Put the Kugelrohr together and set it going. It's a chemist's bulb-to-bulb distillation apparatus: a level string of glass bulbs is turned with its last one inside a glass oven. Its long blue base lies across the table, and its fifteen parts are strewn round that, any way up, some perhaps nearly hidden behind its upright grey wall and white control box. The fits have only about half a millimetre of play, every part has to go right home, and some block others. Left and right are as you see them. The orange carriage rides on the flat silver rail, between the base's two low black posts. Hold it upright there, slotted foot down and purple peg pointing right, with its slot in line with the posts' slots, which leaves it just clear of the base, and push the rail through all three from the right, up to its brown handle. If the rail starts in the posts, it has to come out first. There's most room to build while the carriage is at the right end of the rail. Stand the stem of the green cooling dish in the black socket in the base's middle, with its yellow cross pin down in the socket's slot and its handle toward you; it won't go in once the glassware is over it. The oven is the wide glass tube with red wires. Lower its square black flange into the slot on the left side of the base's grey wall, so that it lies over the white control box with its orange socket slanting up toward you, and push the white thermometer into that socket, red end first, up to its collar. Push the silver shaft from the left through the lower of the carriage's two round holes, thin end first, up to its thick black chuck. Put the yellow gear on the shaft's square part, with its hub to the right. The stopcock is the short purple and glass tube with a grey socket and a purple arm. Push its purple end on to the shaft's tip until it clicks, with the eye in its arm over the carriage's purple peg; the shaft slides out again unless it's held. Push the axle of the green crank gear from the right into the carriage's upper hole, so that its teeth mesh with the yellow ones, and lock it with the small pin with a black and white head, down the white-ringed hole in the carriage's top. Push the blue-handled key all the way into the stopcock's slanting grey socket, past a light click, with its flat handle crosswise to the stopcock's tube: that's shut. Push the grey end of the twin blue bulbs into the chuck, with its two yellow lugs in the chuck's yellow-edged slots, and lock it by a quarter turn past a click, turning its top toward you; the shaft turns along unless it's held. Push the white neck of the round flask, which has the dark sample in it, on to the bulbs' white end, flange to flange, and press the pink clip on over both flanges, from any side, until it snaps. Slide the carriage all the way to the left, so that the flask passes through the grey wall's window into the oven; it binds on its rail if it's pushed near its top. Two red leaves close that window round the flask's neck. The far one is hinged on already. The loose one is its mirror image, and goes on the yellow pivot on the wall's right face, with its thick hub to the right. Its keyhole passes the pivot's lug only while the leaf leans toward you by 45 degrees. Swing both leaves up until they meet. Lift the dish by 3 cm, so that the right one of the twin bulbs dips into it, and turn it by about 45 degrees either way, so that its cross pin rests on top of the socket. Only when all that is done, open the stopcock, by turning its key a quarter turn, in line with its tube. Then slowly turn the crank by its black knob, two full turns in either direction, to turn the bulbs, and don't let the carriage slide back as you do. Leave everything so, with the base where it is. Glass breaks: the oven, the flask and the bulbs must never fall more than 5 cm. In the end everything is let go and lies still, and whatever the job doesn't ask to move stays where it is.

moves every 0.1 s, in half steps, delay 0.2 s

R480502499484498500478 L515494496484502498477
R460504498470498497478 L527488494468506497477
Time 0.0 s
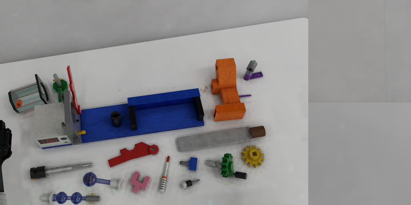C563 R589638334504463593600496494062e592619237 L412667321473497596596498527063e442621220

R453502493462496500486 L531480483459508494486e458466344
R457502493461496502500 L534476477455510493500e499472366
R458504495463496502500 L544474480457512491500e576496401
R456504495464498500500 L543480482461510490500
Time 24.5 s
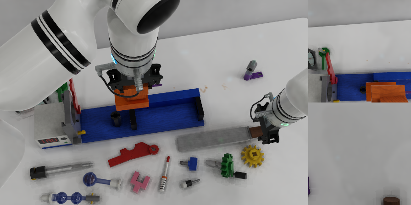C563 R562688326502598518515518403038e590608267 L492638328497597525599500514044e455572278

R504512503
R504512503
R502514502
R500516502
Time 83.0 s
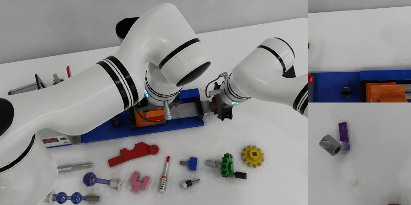C563 R539690343496596527514527405026e575599280 L502663329495597525599501515044e465578277

R466500495499498508490
R466500495499498508490
R471500493499498508490
R475500494499498506490
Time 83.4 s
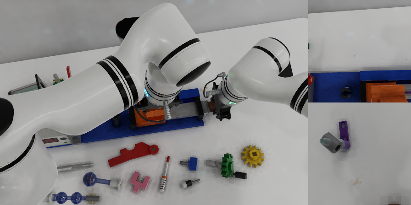C563 R538690343497596527514527405026e574598281 L502663329495597526599501515044e465578277

R477500494
R479500495
R479500495
R479500495
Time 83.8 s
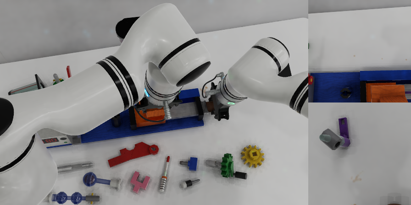C563 R537690342496596527514527405026e574598281 L502663329495597526599501515044e465578277

R481500495
R481500495
R476500496 L498500500500500500514
R472500496 L498500500500500500512
R472500496 L498500500500500502508
R478500497 L494500499
R484500498
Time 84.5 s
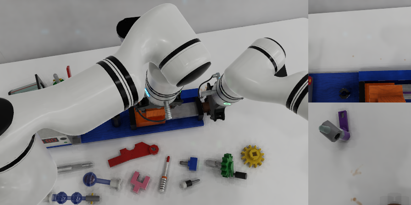C563 R534690342494596526514527405026e573598281 L503663329496597526599500515054e464578277

R486500498
R486500498
R484500498
R484500498
R486500498
R486500498
R484500498
R492500499 L501472492
R498500500500500500490 L502442484500500498500
L504448490
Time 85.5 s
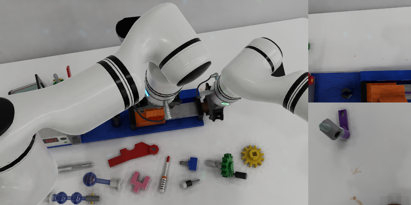C563 R534690342495596526514527405026e572598282 L502663329495597525599501515054e464578277

R498500500500500500514 L472474485498516502483
R498500500500500500508 L448488472493530503483
R498500500500500500505 L452496480495516503489
R501488492 L452502482497518504500
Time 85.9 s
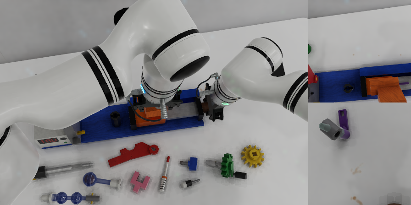C563 R533690342495596526514527405031e572598282 L500655325497597524600502505045e459575278

R504474488 L447504474493532503500
R509482493 L454504483495516503500
R511474492e525488508 L452504482495516503500
R510456485e533484511 L445506473493532503500
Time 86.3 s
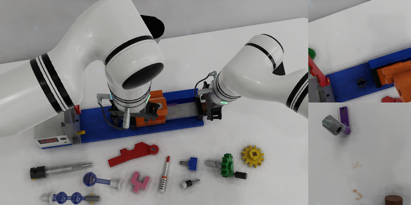C563 R532687341494596527514527405033e574597282 L490655320498598521599505488039e447575276

R509466493 L452504482495516503500
R510490498 L454504483495516503500
R509502495 L447506474493530503500
R507504497 L454506483495516503500
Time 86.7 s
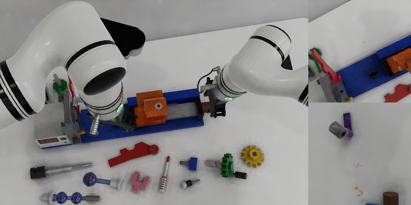C563 R533680340494596527514527405033e578595283 L482656316499598518595506471039e438575273

R507504497 L456508485495518503500
R507502497 L449512480493532503500
R504502499 L429520477493532505500
L430524481493532505500
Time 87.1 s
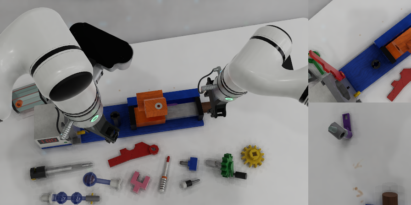C563 R533680340494596527514527405033e578595283 L473657311499599514587507451039e430574270

L432528483491532505500
L433528488491530505500
L433530488491530507500
L435530486491532505500
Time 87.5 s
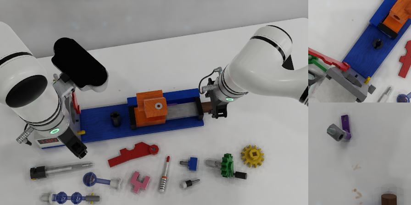C563 R534681339495596526514527405033e578595283 L461662308499600509573507432039e423574265

L435530486491532505500
L433530486491532505500
L461516492495516503500
L467514493498512502500
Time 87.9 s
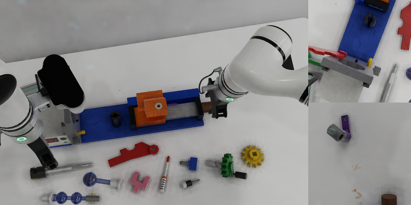C563 R534681339495596526514527405033e578595283 L446669305496600503548504413039e418575260

L462518494495522503500
L455520489493518503500
L478510497498508502500
L482508497498506502500
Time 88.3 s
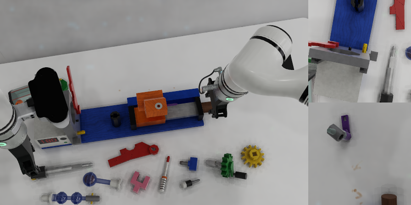C563 R534681339495596526514527405033e578595283 L438672303493600500535502406039e416575259

L480508497498512502500
L481510495498510502500
L485508496498506500500
L484506498498506500500
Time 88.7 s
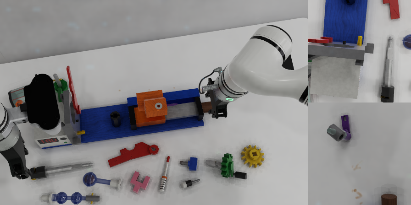C563 R534681339495596526514527405033e578595283 L434674302492600499528501404039e416575258

L484506498500506502500
L486508498500506502500
L486508498498506502500
L490504498
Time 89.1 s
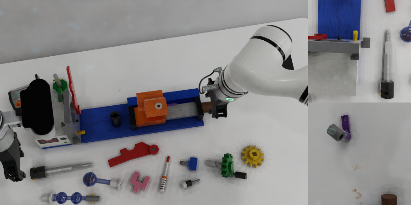C563 R534681339495596526514527405033e578595283 L431675301491600498521500402039e416576257

hold
hold
hold
hold
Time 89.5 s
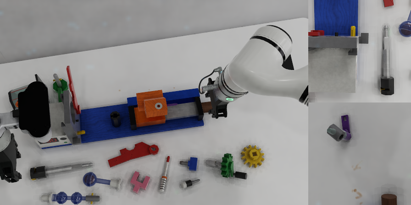C563 R534681339495596526514527405033e578595283 L429676301490599497520499402039e416577257

L516526502
L529548507
L535552508500502498500
L527536508
L514530504
L506530503
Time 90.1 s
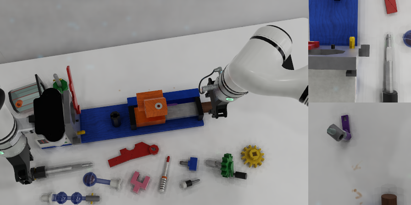C563 R534681339495596526514527405033e578595283 L434684302491600497520499402039e420581259

L502528500
L502524498
L500520498
L500518500
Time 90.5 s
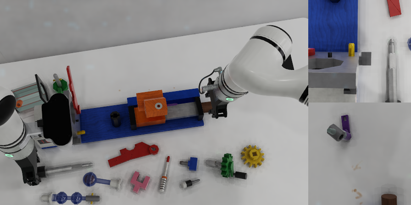C563 R534681339495596526514527405033e578595283 L436690303491600497519499402039e422584260

L500510500
L500510500
L498514500
L498516500
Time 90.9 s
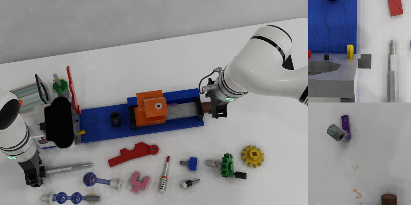C563 R534681339495596526514527405033e578595283 L436692303491600497519499402039e423586260

L498510498
L498504500500500500461
L498500500500500500461
L500500500502500500475
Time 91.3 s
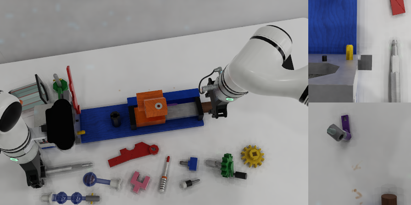C563 R534681339495596526514527405033e578595283 L436694303491600497519499402032e424587260

L500500500502500500475
L496500501500500502475
L496500499
hold
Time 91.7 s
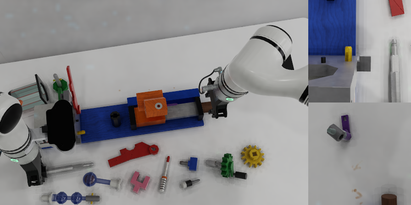C563 R534681339495596526514527405033e578595283 L436695303491600498519500402026e424587260

hold
hold
hold
hold
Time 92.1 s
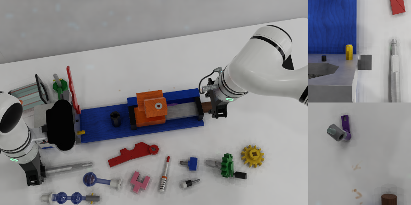C563 R534681339495596526514527405033e578595283 L436694303491600498519500402026e424587260

R497496495500510510467 L500470500
R495490493499522520467 L500440500
R501492496500518516480 L497450506
R500494498500514512500 L500450514499504496490
R494492497501518516500 L504438515495508493490
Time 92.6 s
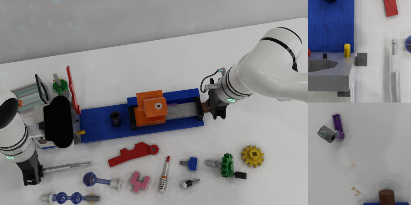C563 R533680338489596527503527404000e581597281 L436688302490599497519499402026e422584260

R496492499501520516500 L504428525495508491490
R498492498501518516500 L504430525493510491490
R496490497501518516500 L506428527493512491490
R498492498500520516500 L510430528493514491490
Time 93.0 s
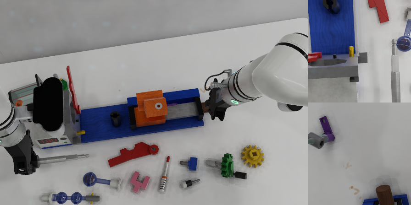C563 R531678338482594529488527404000e586600278 L436676304495600493512494401026e421577262

R496492497501520518500 L517434533496508489490
R494492497501520518500 L526436541498504490490
R495492495500518516500 L528442539500504490490
R493490495501520518500 L544462543507494493490
